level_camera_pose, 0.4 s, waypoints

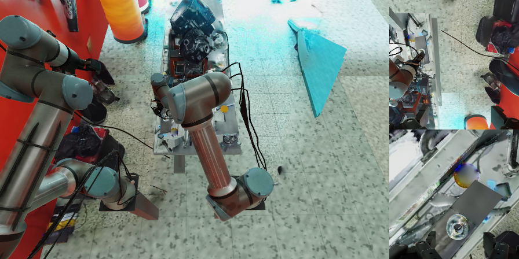R -174 1104 716, 0 100 0, -73 0 -68, 70. L -403 587 561, 0 89 46, -100 1 -2, 87. Camera 1203, 2 88 47, 100 -2 0
R457776429500600500427500432070 L399647390500589546400501498087

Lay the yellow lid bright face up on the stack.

R487776443500600500424500435070
